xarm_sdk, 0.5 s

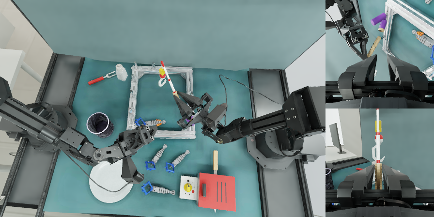R 112 -58 206, 60 77 20, 79 -62 1, 14. L -24 26 199, 53 -63 -56, -6 63 -77, 19. Camera -175 -21 802, 36 2 -93, 7 -100 1
right.set_servo_cartesian([112.2, -58.3, 206.0, 3.0, -78.3, -131.0])
right.set_gripper_position(172)
left.set_servo_cartesian([-24.1, 25.6, 198.8, -125.9, 17.4, -152.1])
left.set_gripper_position(231)

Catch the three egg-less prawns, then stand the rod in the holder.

right.set_servo_cartesian([111.1, -61.5, 192.9, 6.4, -82.5, -134.7])
right.set_gripper_position(0)
left.set_servo_cartesian([-25.2, 26.1, 194.6, -126.1, 17.9, -151.9])
left.set_gripper_position(239)
